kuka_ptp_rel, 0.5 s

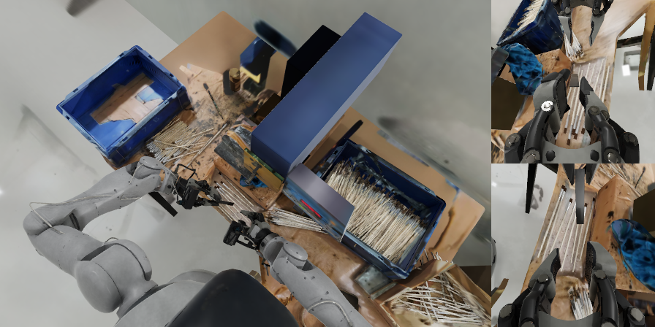R joints -11 -71 -16 -97 -56 -8 14, 327 178 100, 9 83 -55, 84 23 49, 32. L joints 116 -33 -96 -98 103 -31 52, 303 276 116, 42 -87 -26, -83 -26 -49, 11. Camera 180 28 1205, 25 23 -94, 69 -72 0

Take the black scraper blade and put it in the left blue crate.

R: PTP_REL {A1 3.34, A2 10.71, A3 -0.07, A4 -9.12, A5 3.80, A6 -5.78, A7 5.24}
R: GRIP(33.1)
L: PTP_REL {A1 11.75, A2 -4.34, A3 -13.38, A4 -3.20, A5 -9.16, A6 -4.01, A7 -8.09}
L: GRIP(0.0)
